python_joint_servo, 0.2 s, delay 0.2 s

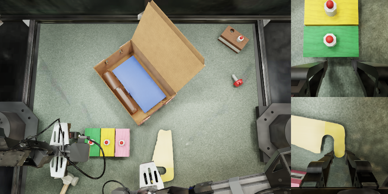R joints 19 34 -5 -2 65 10, -155 -26 17, 2 -4 -100, -98 -21 -1, 24. L joints -17 -13 64 23 20 -36, -46 219 25, 0 -38 -93, -100 0 0, 42. Camera -1 2 712, 18 1 -98, 1 -100 0
right.servo_j([0.335, 0.587, -0.094, -0.036, 1.133, 0.182])
right.gripper.move(0.024)
left.servo_j([-0.304, -0.219, 1.123, 0.398, 0.347, -0.629])
left.gripper.move(0.042)

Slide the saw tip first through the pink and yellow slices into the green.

right.servo_j([0.305, 0.376, 0.165, -0.039, 1.037, -0.080])
right.gripper.move(0.000)
left.servo_j([-0.304, -0.219, 1.124, 0.398, 0.347, -0.629])
